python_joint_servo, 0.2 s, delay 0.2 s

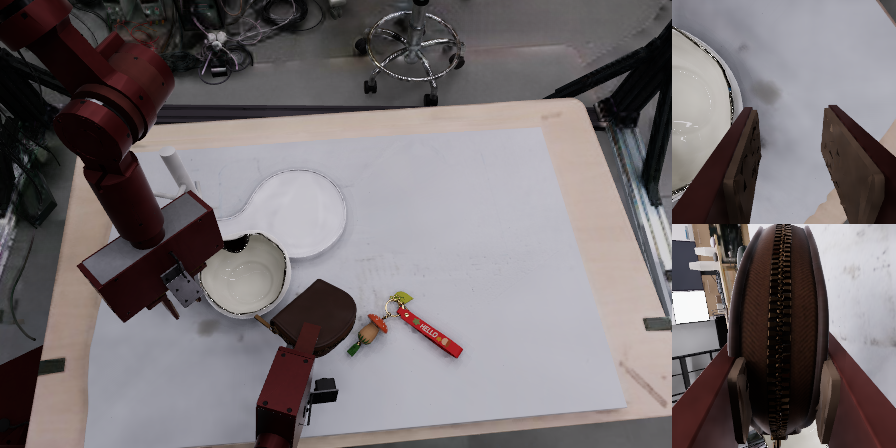R joints 145 -69 -127 -83 63 28 53, 432 -104 106, 63 66 -41, -29 -29 -91, 18. L joints -59 109 61 -88 14 -27 -150, 307 12 138, -10 -19 -98, -94 -31 16, 26. Camera 398 -234 736, 21 37 -90, 88 -48 1
right.servo_j([2.539, -1.205, -2.209, -1.440, 1.091, 0.486, 0.922])
right.gripper.move(0.018)
left.servo_j([-1.033, 1.905, 1.061, -1.537, 0.241, -0.467, -2.624])
left.gripper.move(0.026)

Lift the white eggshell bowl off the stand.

right.gripper.move(0.004)
left.servo_j([-1.051, 1.877, 1.105, -1.557, 0.193, -0.394, -2.631])
left.gripper.move(0.036)
